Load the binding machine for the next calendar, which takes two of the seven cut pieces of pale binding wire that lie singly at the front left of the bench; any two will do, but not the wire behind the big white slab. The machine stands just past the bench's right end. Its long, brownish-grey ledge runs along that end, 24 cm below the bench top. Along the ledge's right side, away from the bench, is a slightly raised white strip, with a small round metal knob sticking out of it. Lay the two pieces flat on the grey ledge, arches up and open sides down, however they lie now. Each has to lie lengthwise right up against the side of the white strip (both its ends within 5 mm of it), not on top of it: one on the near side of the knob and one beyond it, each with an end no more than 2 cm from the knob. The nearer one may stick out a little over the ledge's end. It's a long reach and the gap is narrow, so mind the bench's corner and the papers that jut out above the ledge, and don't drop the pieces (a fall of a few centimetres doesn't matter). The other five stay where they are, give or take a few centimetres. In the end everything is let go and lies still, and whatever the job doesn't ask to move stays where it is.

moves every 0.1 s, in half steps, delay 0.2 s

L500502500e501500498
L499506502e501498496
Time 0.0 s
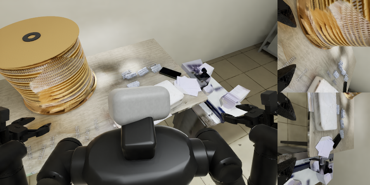C550 R607669359465560572590500543093e600679262 L385668347525557578595501469092e405680251

L498512503498500503500e501494488
L495520504495500506500e500490483
L498526506495500506500e501488478
L501530506495500506500e502486474
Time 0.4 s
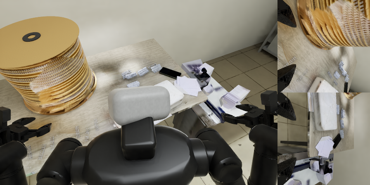C550 R607669359465560572590500543093e600679262 L385670348524558578595502469092e405679249

L501534506495500506500e502482470
L502538507495500506500e502480467
L505540506495500506500e502476464
L507542508495498506500e500472463
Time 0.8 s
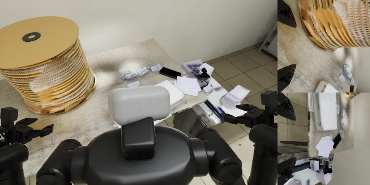C550 R607669359465560572590500543093e600679262 L384676350521561576595506469092e405676244

L508542506496498505500e501470461
L514540505498496503500e501466461
L512540504497494500500e502464460
L512540501498492499500e501460461
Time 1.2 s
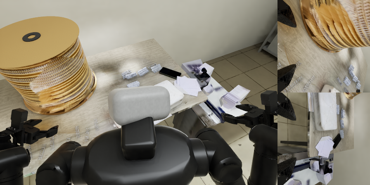C550 R607669359465560572590500543093e600679262 L385683352517563576595510471092e406671236

L511538498498490499500e502458460
L509538491498486496500e504456461
L507536490498482496500e503454462
L503536485496480495500e503452465
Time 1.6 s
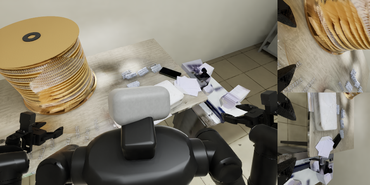C550 R607669359465560572590500543093e600679262 L388690353511563577597509478092e406663229

L503534480496478492500e502452470
L496532475495476494500e503450472
L491534469492474494500e502450474
L490534463490472493500e502452477
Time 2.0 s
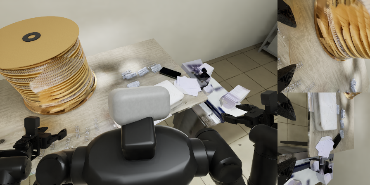C550 R607669359465560572590500543093e600679262 L388696351501563578600505494092e407653222

L489534460490472493500e503454480
L487532456489474495500e502458484
L487532453488474493500e501460486
L486528455488476493500e500464490
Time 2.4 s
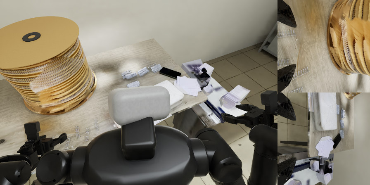C550 R607669359465560572590500543093e600679262 L385702344488567573599501515092e407644218

L487526456488478496500e499468492
L487522461490480497500e500472493
L493518465490486497500e501478496
L494512474491490499500e500484497
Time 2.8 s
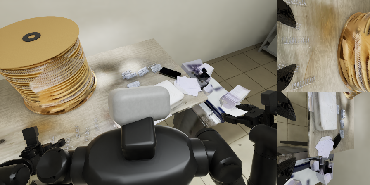C550 R607669359465560572590500543093e600679262 L382707336480573565595500530092e408638215

L496506485496494499500e500490497
L498502496e501496498
hold
hold
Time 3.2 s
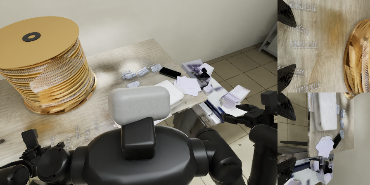C550 R607669359465560572590500543093e600679262 L381710331476577559593500538092e408634215

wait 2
L498502499500500500460
L496504499500500500460
L496504499500500500460
L497504500500500500464
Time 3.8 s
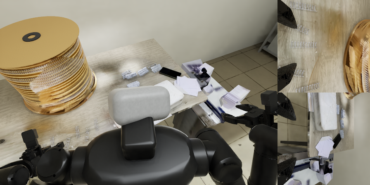C550 R607669359465560572590500543093e600679262 L380710330476577559593500538078e408634215

L499504502500502500478
L499504502500502500488
L497502500
L499504502
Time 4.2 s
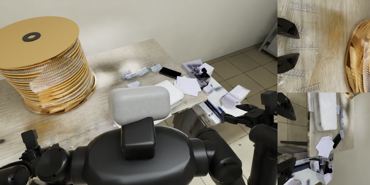C550 R607669359465560572590500543093e600679262 L380711330476577559593500538036e407634215

L499504502
L502504501
L500504503
L500506503
